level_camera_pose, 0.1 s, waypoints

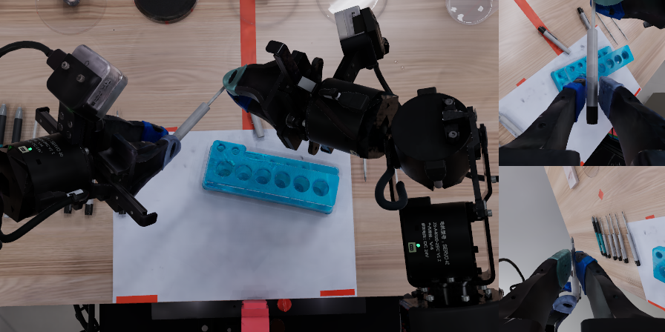R -15 517 148, -81 46 37, 36 88 -32, 2. L -73 514 91, 69 65 32, 68 -43 -60, 9. Camera 698, 0 99 13, 100 0 0
R496629287419546537536588468002 L482628273569565532568457440009

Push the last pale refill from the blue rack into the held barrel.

R500628286419546537536588469020 L482629273569564533568457440000
